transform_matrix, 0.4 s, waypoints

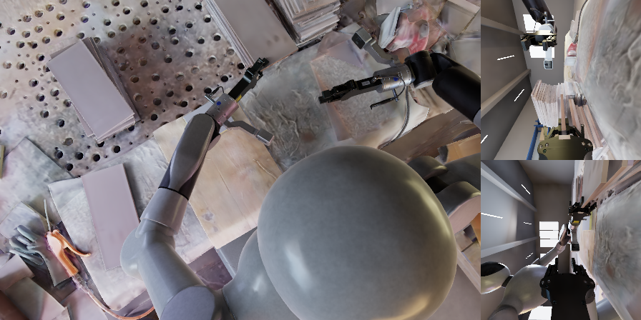R 288 -257 205, 25 97 0, 1 0 -100, 34. L 462 -180 142, 32 -95 -1, -4 0 -100, 10. Camera 134 84 1100, 13 -8 -99, -50 -87 0
right matrix: 0.969 0.006 0.246 0.288 -0.246 0.003 0.969 -0.257 0.005 -1.000 0.004 0.205; gripper: 0.034
left matrix: -0.945 -0.037 0.324 0.462 -0.324 -0.005 -0.946 -0.180 0.036 -0.999 -0.007 0.142; gripper: 0.010

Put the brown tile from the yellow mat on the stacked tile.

right matrix: 0.968 0.009 0.250 0.288 -0.250 0.000 0.968 -0.257 0.009 -1.000 0.002 0.205
left matrix: -0.945 -0.039 0.323 0.457 -0.324 -0.003 -0.946 -0.180 0.038 -0.999 -0.010 0.130; gripper: 0.000
